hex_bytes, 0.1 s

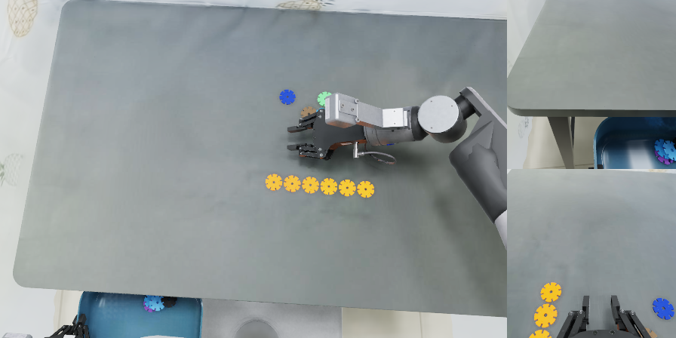R 73 806 265, -84 54 6, 5 -3 100, 26. L -337 915 -63, 9 67 74, 100 -7 -5, 3. Camera 854, -1 97 25, 100 1 0

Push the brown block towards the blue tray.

7798D07AD7907F4840A1B800800800800800800FFF
